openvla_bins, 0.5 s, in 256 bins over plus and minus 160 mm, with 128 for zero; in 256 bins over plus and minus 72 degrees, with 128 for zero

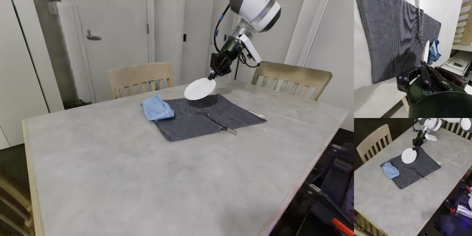R 147 -172 730, -57 81 13, -68 -38 -63, 4. Camera 310, 4 -89 -46

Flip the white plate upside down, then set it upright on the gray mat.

127 161 152 119 122 140 0
